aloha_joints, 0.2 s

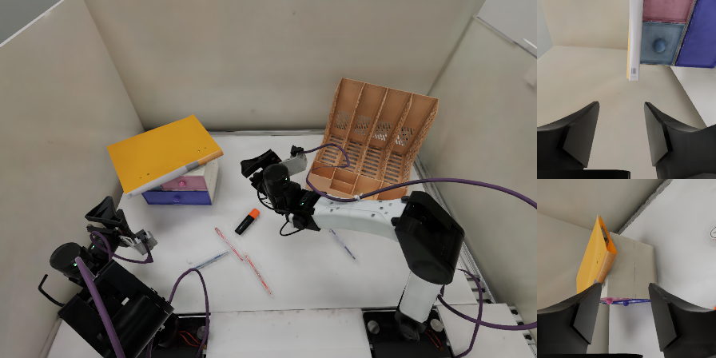R joints 53 105 70 21 35 68, 385 86 208, 94 29 -20, -2 -54 -84, 56. L joints 56 69 12 57 68 87, 275 455 186, 98 -22 0, -2 -6 -100, 56. Camera -124 53 795, 62 -2 -78, -3 -100 0
[0.974, 1.198, 0.206, 0.989, 1.195, 1.512, 0.61, 0.917, 1.826, 1.215, 0.367, 0.612, 1.181, 0.60]

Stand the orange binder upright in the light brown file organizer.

[1.000, 1.304, 0.171, 1.129, 1.223, 1.606, 0.60, 1.093, 1.944, 1.255, 0.670, 0.849, 1.531, 0.60]
